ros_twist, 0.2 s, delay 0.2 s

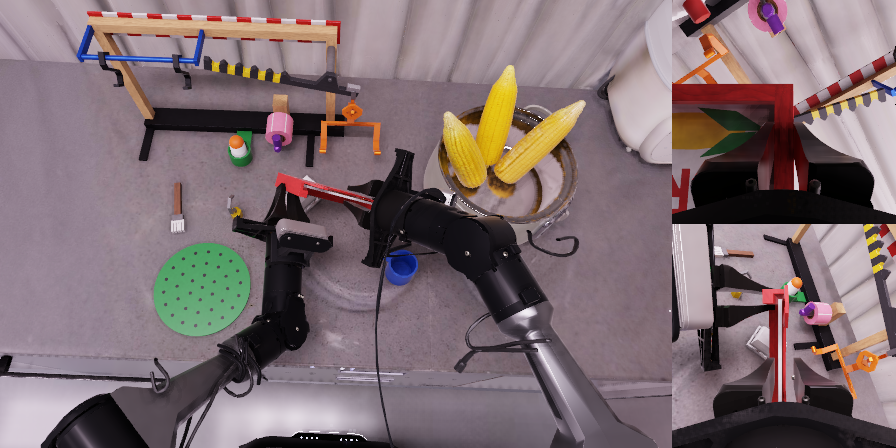R 435 -33 202, 53 59 -60, 83 -25 50, 16. L 465 77 150, 100 4 0, -4 86 51, 14. Camera 139 0 772, 40 -1 -91, 3 -100 2

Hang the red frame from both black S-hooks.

right_twist: {linear: {x: -0.001, y: -0.003, z: 0.007}, angular: {x: -0.01, y: 0.01, z: -0.02}}
right_gripper: {position: 0.016}
left_twist: {linear: {x: 0.000, y: 0.000, z: 0.000}, angular: {x: 0.00, y: 0.00, z: 0.00}}
left_gripper: {position: 0.000}
